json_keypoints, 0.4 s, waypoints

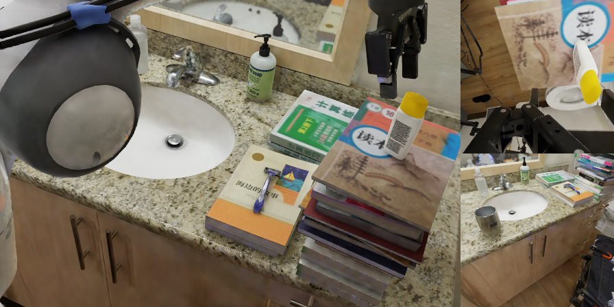R 543 300 408, 23 -26 -94, 71 70 -2, 69. Camera 210 -266 813, 13 72 -68, 99 -10 8
{"arm": {"points": [515.9, 331.9, 520.6, 511.4, 268.9, 409.2, 575.0, 331.7, 407.0]}}

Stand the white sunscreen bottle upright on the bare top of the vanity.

{"arm": {"points": [547.0, 340.3, 528.8, 537.8, 279.6, 416.3, 607.9, 336.1, 416.1]}}
